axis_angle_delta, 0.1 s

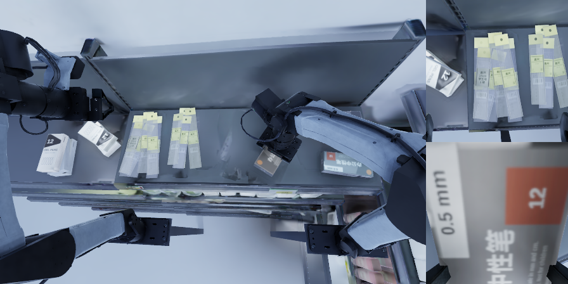R 246 -122 69, -1 0 -100, -55 -83 0, 60. L 272 350 304, 45 -2 -89, -2 -100 1, 98. Camera 11 -2 710, 38 11 -92, 4 -99 -10

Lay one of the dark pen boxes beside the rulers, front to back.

right position: 1.0 8.1 -1.2; rotation: -0.02 0.02 1.00 18.7; gripper: 3.0
